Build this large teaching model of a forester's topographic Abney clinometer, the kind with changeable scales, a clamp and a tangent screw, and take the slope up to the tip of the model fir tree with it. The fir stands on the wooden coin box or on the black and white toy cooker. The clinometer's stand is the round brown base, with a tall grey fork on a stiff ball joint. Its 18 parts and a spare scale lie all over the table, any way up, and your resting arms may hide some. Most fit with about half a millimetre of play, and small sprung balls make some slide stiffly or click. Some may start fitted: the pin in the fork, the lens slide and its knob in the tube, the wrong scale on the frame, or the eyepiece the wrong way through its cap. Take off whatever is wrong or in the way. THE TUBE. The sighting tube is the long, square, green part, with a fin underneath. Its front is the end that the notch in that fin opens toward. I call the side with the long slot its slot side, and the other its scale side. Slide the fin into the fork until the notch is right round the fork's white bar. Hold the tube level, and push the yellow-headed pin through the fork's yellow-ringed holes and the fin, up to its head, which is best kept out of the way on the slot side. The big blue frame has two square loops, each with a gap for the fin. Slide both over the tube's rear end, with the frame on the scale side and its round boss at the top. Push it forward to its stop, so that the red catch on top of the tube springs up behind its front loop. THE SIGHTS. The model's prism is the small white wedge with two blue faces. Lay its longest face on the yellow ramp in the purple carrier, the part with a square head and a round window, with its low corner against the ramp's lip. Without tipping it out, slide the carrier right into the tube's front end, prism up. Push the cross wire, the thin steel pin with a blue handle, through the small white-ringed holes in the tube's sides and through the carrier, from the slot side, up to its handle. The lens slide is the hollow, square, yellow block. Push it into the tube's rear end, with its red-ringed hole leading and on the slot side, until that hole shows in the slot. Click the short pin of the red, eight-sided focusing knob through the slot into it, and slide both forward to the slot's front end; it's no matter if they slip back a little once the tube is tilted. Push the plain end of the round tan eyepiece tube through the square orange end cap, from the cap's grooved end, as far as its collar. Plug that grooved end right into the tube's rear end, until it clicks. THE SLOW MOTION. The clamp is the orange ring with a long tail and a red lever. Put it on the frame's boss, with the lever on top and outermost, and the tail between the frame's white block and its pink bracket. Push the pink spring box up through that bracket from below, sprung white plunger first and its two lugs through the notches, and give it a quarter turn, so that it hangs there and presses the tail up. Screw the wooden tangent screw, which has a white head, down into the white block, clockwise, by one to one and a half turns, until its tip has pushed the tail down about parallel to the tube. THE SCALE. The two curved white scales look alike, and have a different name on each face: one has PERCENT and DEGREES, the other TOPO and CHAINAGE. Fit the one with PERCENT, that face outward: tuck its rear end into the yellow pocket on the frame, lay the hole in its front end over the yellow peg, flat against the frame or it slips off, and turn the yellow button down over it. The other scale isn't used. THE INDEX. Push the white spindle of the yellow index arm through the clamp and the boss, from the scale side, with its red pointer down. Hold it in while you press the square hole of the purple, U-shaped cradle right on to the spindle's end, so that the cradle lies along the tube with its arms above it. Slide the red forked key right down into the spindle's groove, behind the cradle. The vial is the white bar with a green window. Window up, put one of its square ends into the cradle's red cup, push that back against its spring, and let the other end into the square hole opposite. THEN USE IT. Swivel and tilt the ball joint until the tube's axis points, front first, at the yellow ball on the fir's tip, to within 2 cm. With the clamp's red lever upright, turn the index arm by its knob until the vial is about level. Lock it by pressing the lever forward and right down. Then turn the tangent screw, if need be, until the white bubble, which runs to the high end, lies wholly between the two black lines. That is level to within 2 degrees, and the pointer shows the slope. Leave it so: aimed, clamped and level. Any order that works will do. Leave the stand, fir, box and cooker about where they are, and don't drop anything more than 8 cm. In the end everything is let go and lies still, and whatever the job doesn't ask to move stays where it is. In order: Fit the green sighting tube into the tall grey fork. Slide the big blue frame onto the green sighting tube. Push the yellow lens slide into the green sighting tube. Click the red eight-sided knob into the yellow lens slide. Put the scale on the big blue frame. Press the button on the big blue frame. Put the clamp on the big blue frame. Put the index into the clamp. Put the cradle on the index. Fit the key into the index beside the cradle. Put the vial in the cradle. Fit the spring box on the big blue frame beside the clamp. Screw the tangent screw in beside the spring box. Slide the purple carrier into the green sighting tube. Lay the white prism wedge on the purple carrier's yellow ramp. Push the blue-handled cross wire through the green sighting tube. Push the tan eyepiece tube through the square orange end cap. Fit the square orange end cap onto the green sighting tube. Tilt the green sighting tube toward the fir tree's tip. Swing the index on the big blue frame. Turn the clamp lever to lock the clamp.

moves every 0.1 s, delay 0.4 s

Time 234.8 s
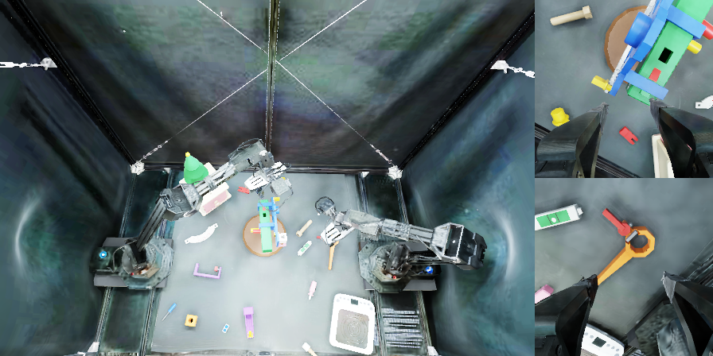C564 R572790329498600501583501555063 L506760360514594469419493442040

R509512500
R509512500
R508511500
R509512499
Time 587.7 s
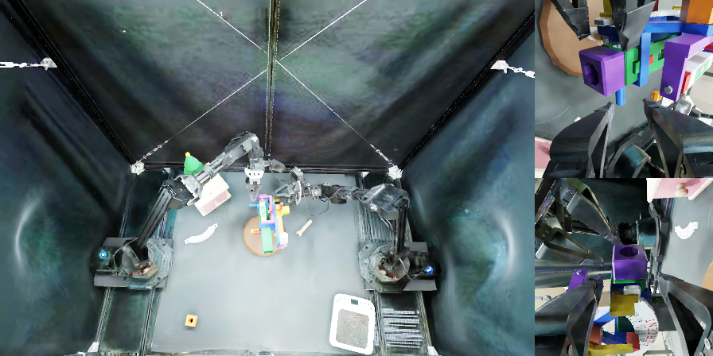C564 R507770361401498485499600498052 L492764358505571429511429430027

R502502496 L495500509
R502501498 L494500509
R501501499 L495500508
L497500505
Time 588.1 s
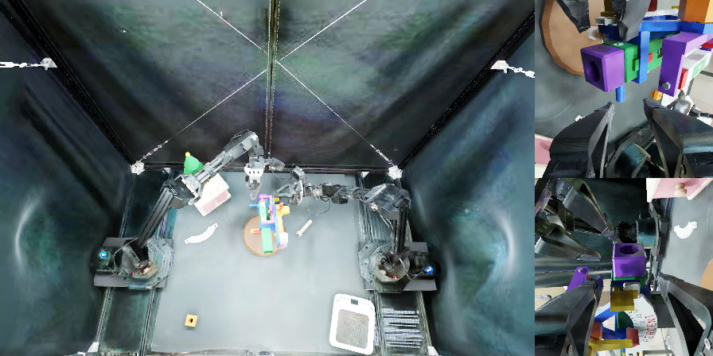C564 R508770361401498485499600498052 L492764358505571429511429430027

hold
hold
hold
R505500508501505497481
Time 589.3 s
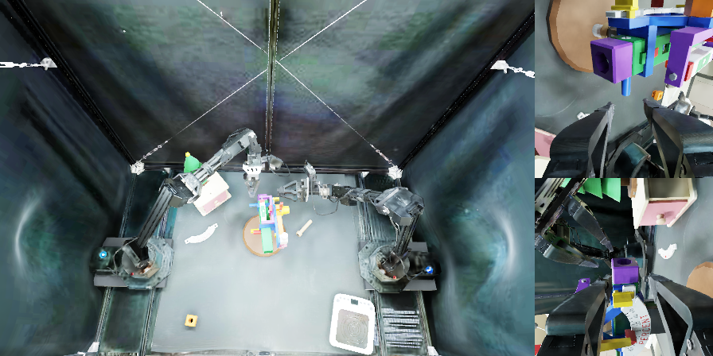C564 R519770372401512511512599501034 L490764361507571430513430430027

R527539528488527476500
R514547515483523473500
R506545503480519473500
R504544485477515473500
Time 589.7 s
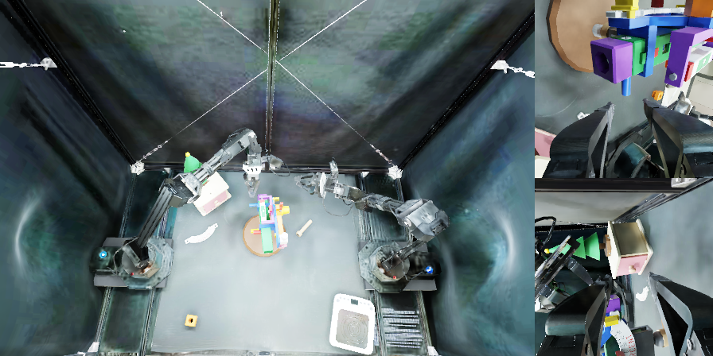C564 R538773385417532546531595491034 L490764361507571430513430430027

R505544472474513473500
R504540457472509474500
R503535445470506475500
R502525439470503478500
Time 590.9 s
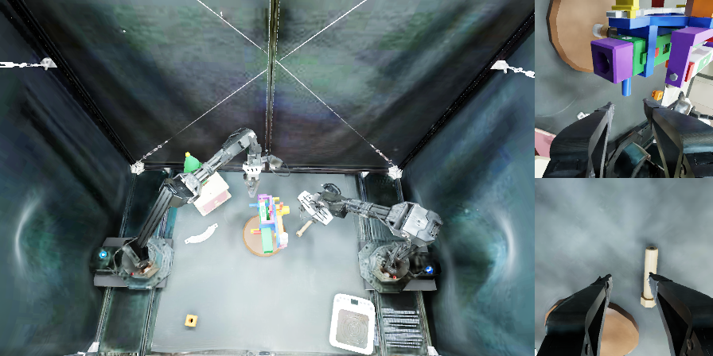C564 R548800350491600504572509431034 L490764361506571430513430430027

R497504499
R497504499
R497503500
R498502499
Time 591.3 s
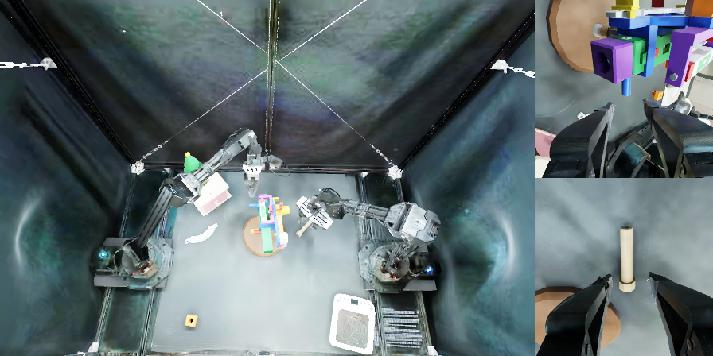C564 R549800345495600497574502432034 L490764361506571430513430430027

R499502499
hold
hold
hold
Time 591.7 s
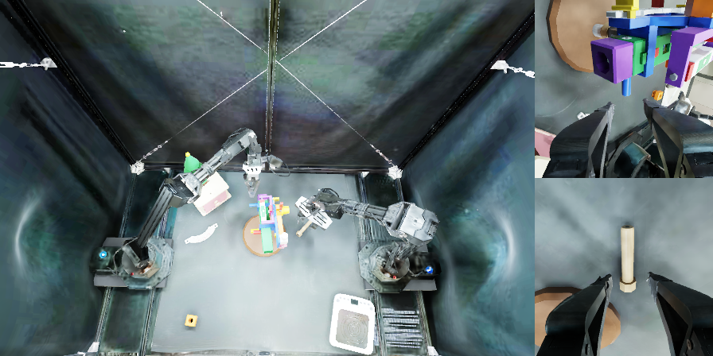C564 R548800345496600497574500433034 L490764361506571430513430430027

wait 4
R500509500
R500516499
R500519499
R503518497
R504516496
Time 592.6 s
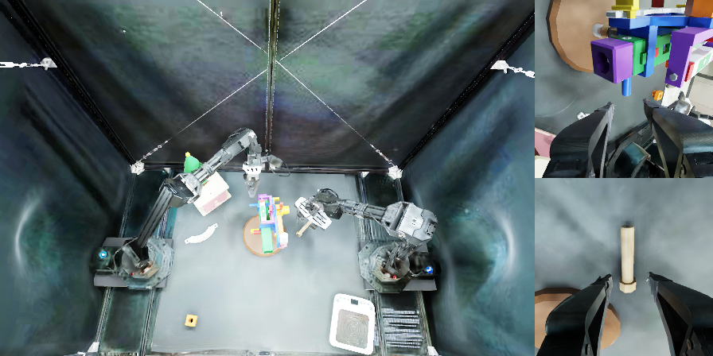C564 R548801345497600497574500433034 L490764361506571430513430430027

R504514496
R504513496
R504510496
R504510495
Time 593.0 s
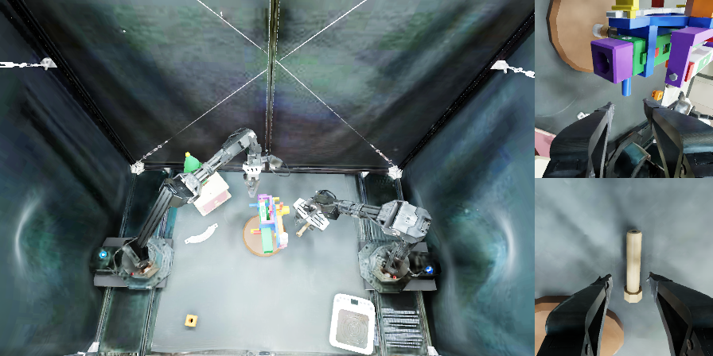C564 R547806346496600497574501433034 L490764361506571430513430430027

R505511496
R505510496
R505507496
R505504496
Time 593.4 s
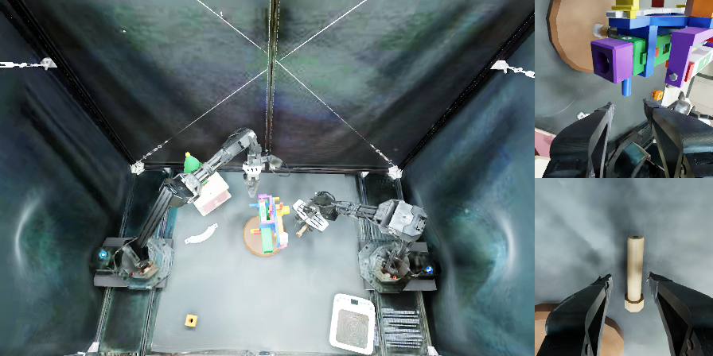C564 R547809346496600498574501433034 L490764361506571430513430430027

R504503497
R504503496
R504503496499501499492
R504502498499500500492
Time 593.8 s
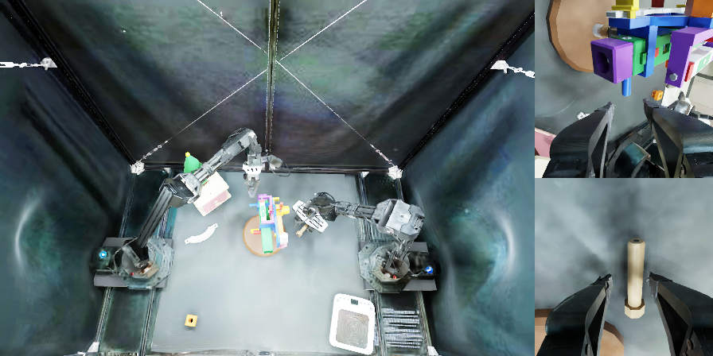C564 R547811346496600498574501433034 L490764361506571430513430430027

R503501499499500500495
R501501500
hold
hold
R501500500500500500487
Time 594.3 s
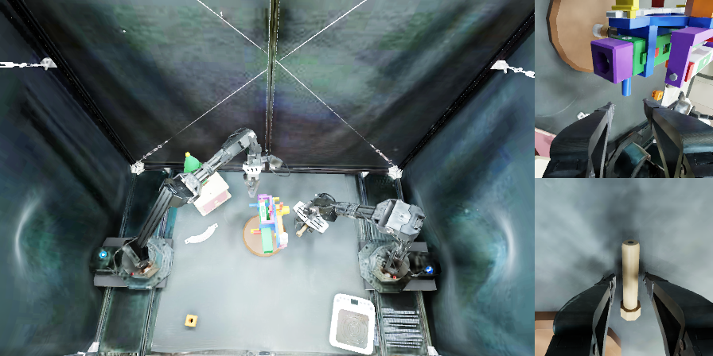C564 R548812345497600496574500433026 L490764361506571430513430430027

R501500500500500500487
R500500501500500500493
hold
hold
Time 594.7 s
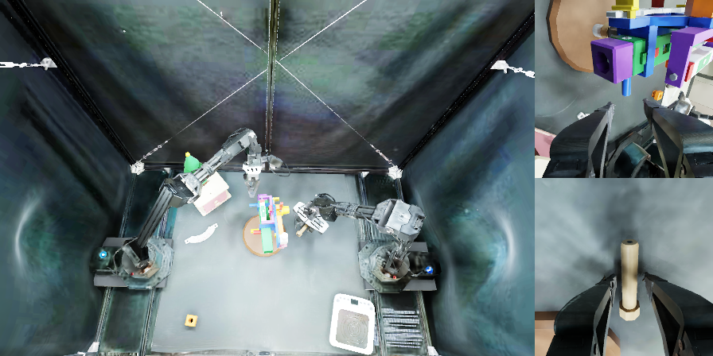C564 R548812345497600496574500433020 L490764361506571430513430430027

hold
R500500501501500500486
R500500500500500500486
R500500500500500500487
R500500500500500500488
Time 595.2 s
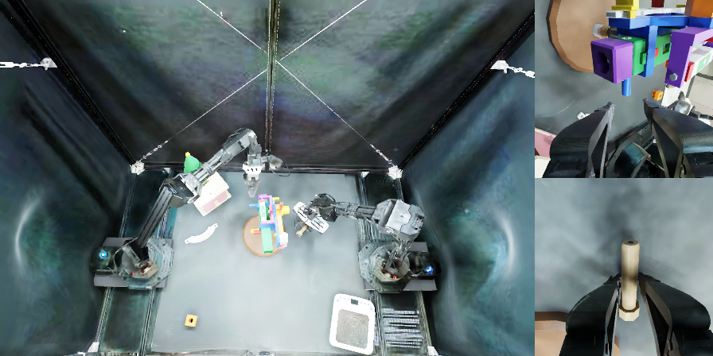C564 R548812344497600496574500433014 L490764361506571430513430430027

R500500500500501500488
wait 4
R500491500 L502489494502500498509
R500483499 L504478488504501496509
R497478494500498501490 L504466481507502494505
R493475490501497504490 L504459475508502492500
R491477487502496505490 L504461475508502492500
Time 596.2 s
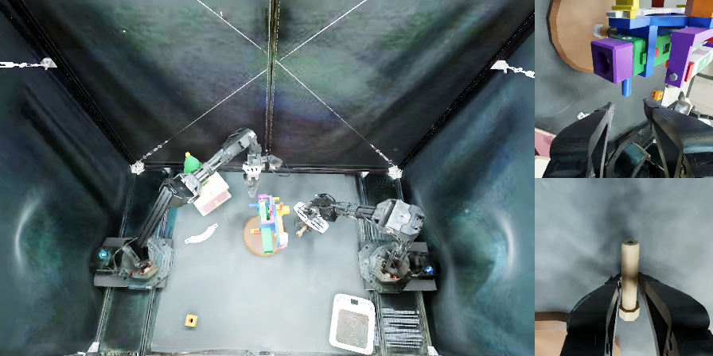C564 R548812344497600496573499432014 L490764361507571430513430430031

R491482475501494506490 L501463474508503492500
R492486465500493506490 L499465474508503492500
R492488460500492507490 L498464473509503492500
R494489458499492507490 L496464471508504492500
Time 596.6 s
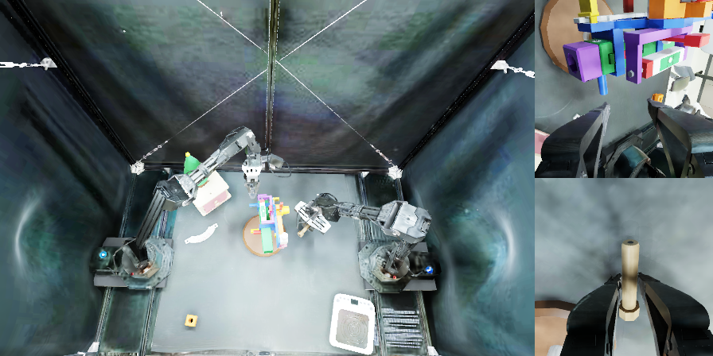C564 R548805342496600496574501433014 L492752355512576436507435424036

R497489457499492508490 L494465471508504492500
R497489456499492508490 L493467470508504491500
R498492471499494506490 L495478480505502494500
R496492471497497505490 L494479480505502494500
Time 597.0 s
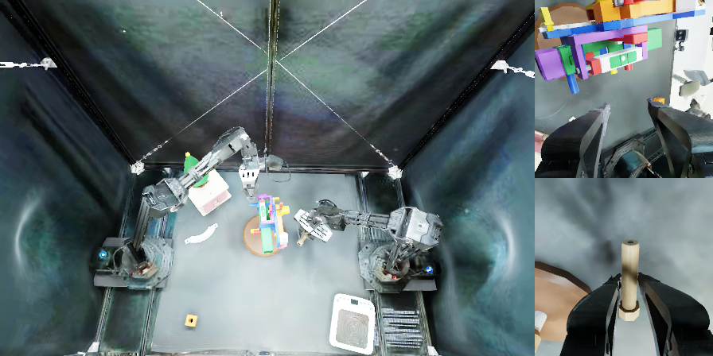C564 R546802330489599495580505440014 L492740347517581443499443418036

R494491468495500505490 L491478478506502493500
R491490459493500506490 L489472473508503491500
R494493470495499505490 L493481479505503494500
R490491474493502504490 L494484477505503494500
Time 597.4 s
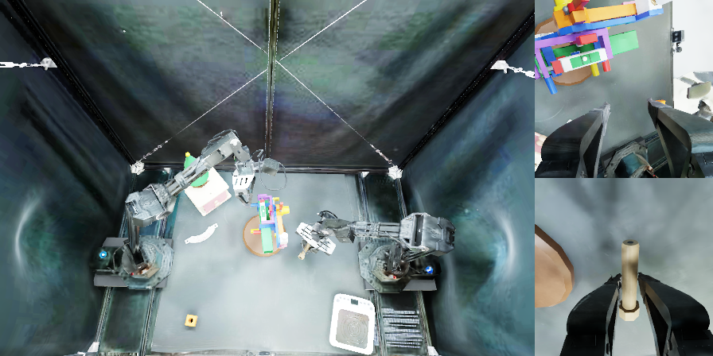C564 R546799319483598492582510444014 L490731340523583449493449414036

R486488473490505504490 L493485474506504493500
R483486468489506504490 L491481469507505491500
R479482465488507504490 L495485463508507490500
R477480463486507505490 L500492460509507490500
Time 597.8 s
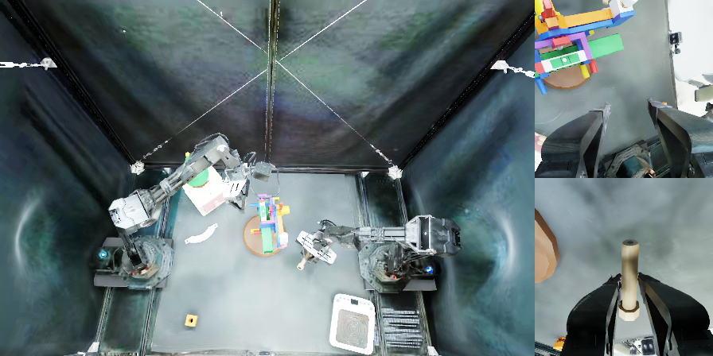C564 R544797308478596485581510442014 L487722333529584455486457411036

R480482468488506504490 L502497465508507491500
R481481468488506503490 L501499466508507491500
R480479464486506503490 L500499466508507490500
R482481467487505503490 L500499470507507491500
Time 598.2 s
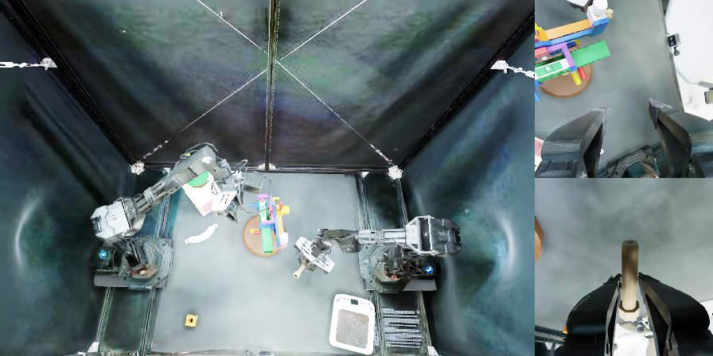C564 R539793297473593474575503434014 L485715321537584461476469408036

R483480467487505502490 L498500469507508491500
R483478465486506501490 L497500470507507491500
R484478467487505502490 L497500473507507492500
R480476471487505502490 L496501474506507491500
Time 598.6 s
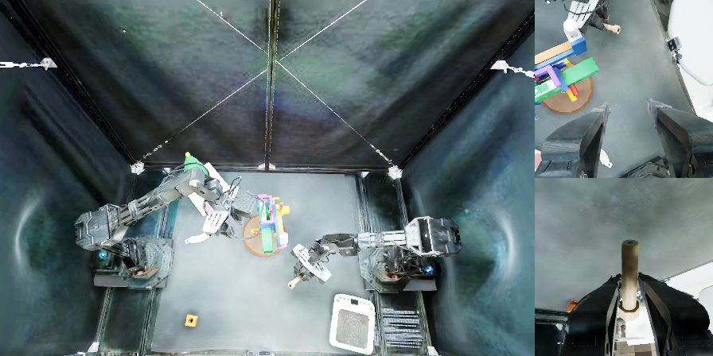C564 R534787286468587463569494428014 L484712309545583466464482408036

R475472474486507501490 L494501474507508490500
R475473478487507501490 L495502476506507491500
R473471483488506502490 L495503477505507492500
R470468488488507503490 L494503479505507492500
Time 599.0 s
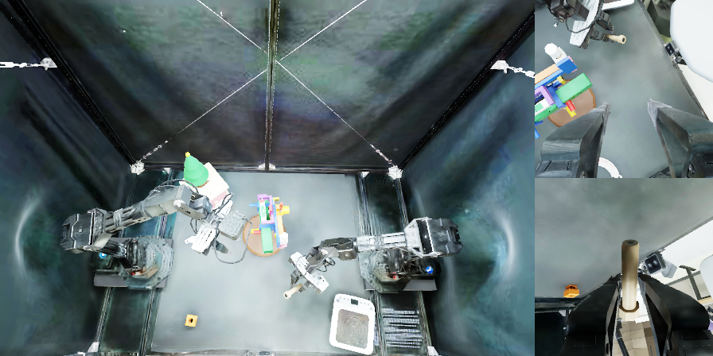C564 R529781276464581453563483424014 L482710299552579469455495411036

R468465489488507503490 L494502478506507491500
R467464491488507502490 L493502478505507490500
R467463494488507502490 L492502478505508490500
R467462496488508503490 L493503480505508491500
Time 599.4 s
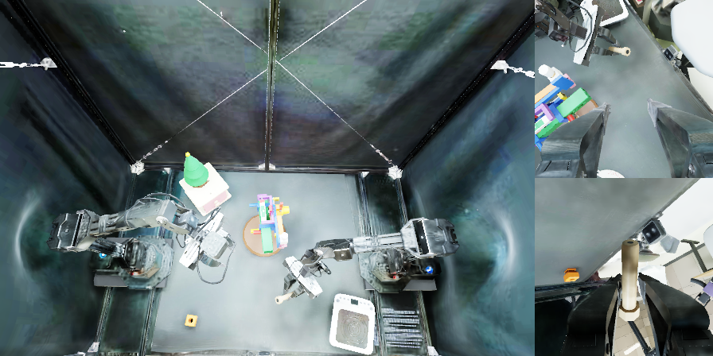C564 R521772271459573445556472422014 L479707291560574469447507415036

R477473497492505502490 L498506487504505495500
R478472497491505502490 L499507489503504496500
R475466497489505502490 L498507489503504495500
R471460498488506503490 L496506486503505494500
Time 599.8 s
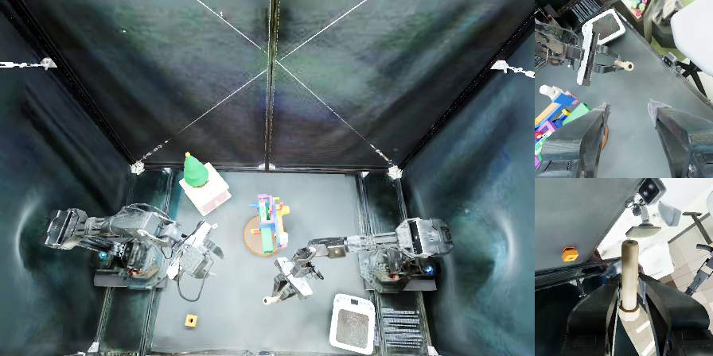C564 R511761268453565440549462421014 L474704284567566467442520421036

R479471498491504502490 L499507489503504497500
R480469498491504503490 L504510493
R478464498489505503490 L507512497
R475457498487505503490 L508511498
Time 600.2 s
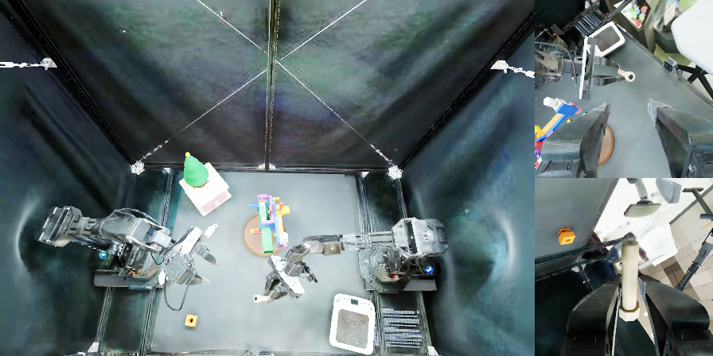C564 R503753268449558437544454423014 L471703280571561465440528425036

R482467498491503502490 L507511498
R483466499490503503490 L507511498
R481461499488504503490 L506510498
R479457500487504503490 L504506498
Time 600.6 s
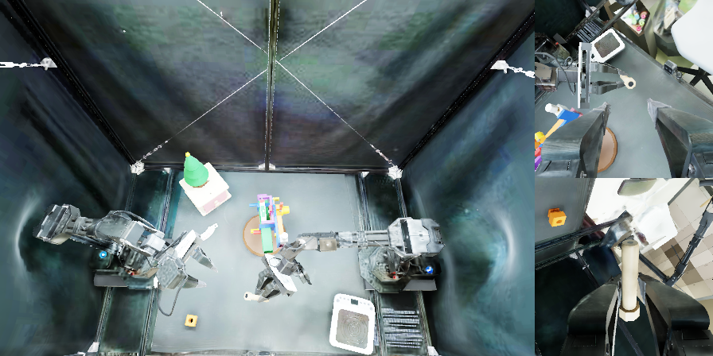C564 R497744268445551434540446426014 L470702279572560465439530426036

R482458500488503503490 L502503499
R485464500490502503490
R489468499491501502490
R491472499493501502490
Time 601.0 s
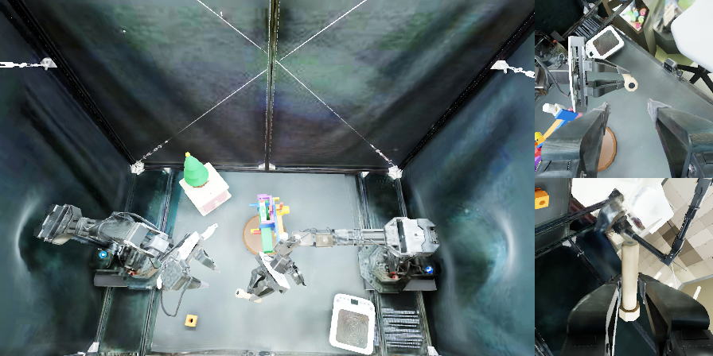C564 R491734268442543431537438431014 L471705278571561465438529427036

R494477499495501502490
R495479498495501503490
R495480499495501503490
R495480499495500502490
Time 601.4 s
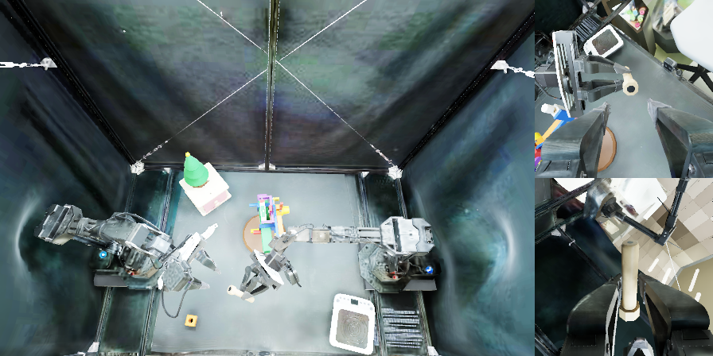C564 R487726268440536429536432436014 L471705278571562465438529427036

R495480499495500502490
R496481499495500502490
R496480499495500502490
R497483499496500502490
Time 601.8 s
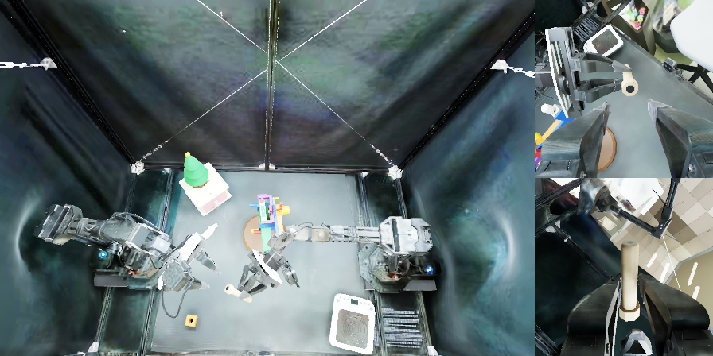C564 R485723268439534428535430438014 L471705278571562465438529427036

R498486499497500502490
R499487499498500502490
R499487499498500502490
R499488499
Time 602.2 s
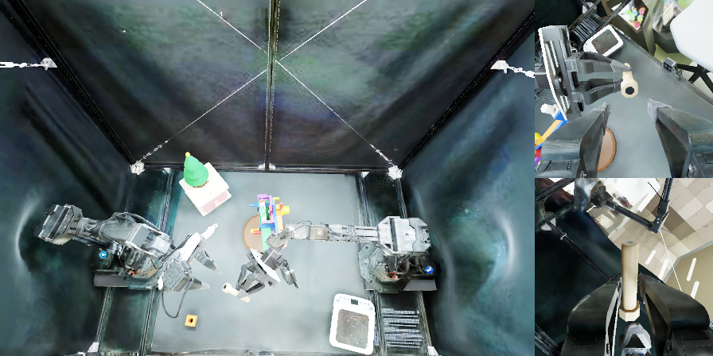C564 R484720268439531427535428440014 L471705278571562465438529427036

R499491499
R500494500
R500497500
R500497500
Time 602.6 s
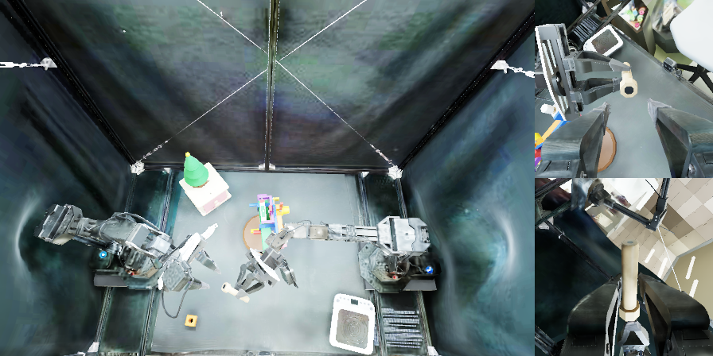C564 R484719268439530427536428441014 L471705278571562465438529427036

hold
hold
hold
L506504496
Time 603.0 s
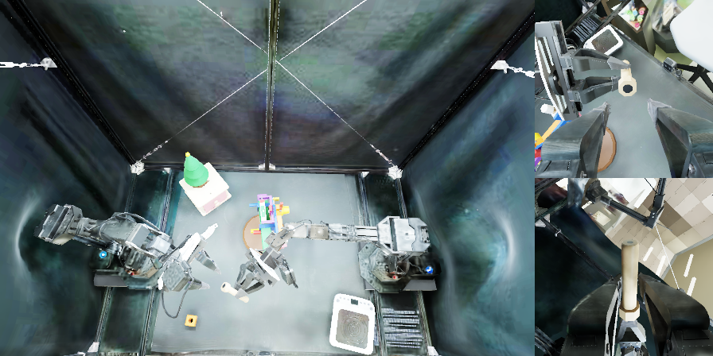C564 R484717268439529427536428441014 L471705278571562465438529427036

L510508493499500500500
L509508494
L507507494
L507506495
L506505496
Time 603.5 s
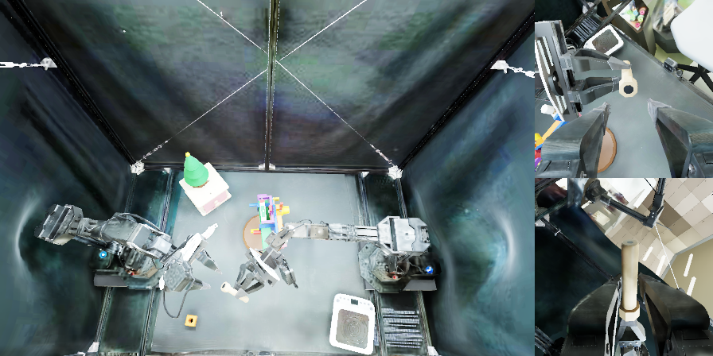C564 R484717268439529427536428441014 L473706278571562465438529427036

L506504496
L505505495
L505504495
L503503496
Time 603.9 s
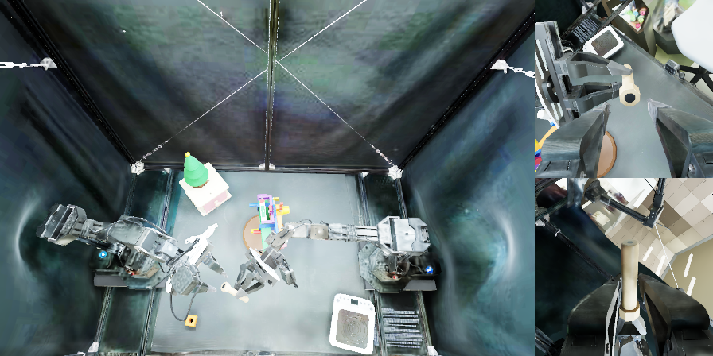C564 R484717268439529427536428441014 L476709276571561465438529427036

L503503496
L504504496
L502502497
L501501497
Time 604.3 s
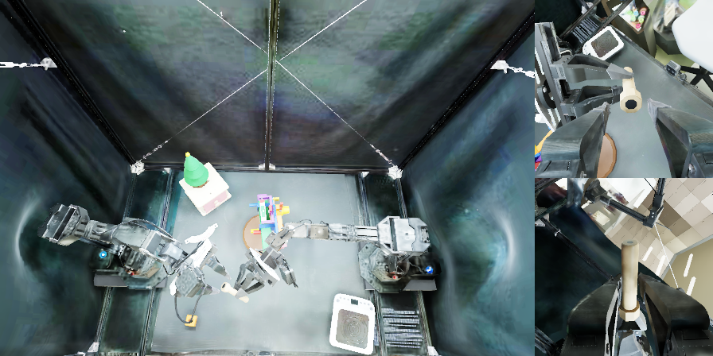C564 R484717268439529427536428441014 L478711275571562465438529427036

L500500498
L499499499
L499498499499499500495
L499498498499500500495
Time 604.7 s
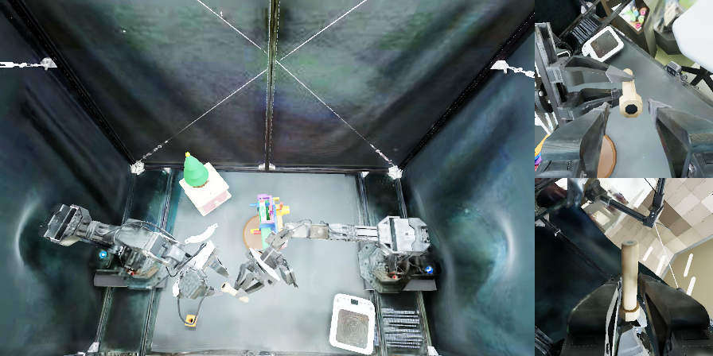C564 R484717268439529427536428441014 L479712275571562465438529427036

L499499499
hold
hold
hold
L499498500500500500489
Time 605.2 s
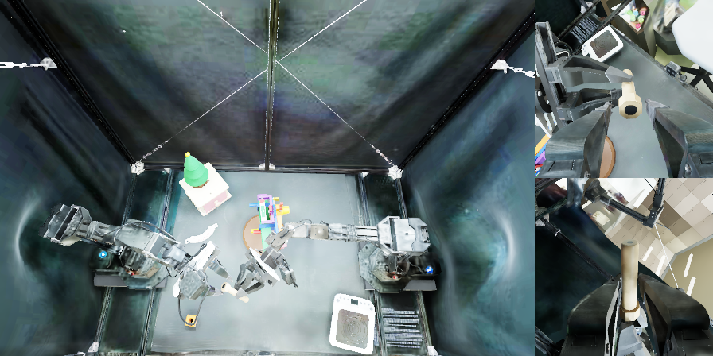C564 R484717268439529427536428441014 L479712275570562465438528426031

L500499500500500500489
L499498500500500499493
L500498501
hold
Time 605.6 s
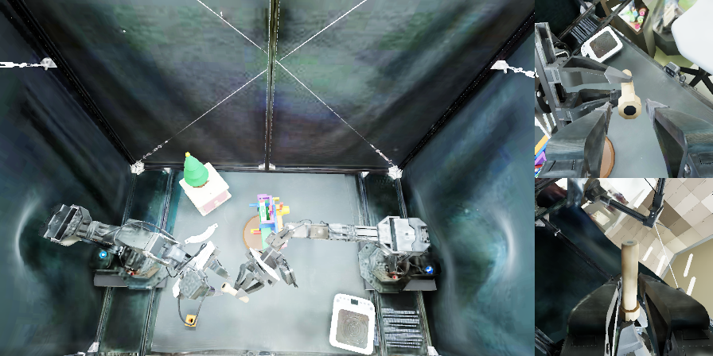C564 R484717268439529427536428441014 L479712274570562465438528426027

hold
L500499500500500500479
L500499500500500500479
L500499500500500500480
L500499500501500500480
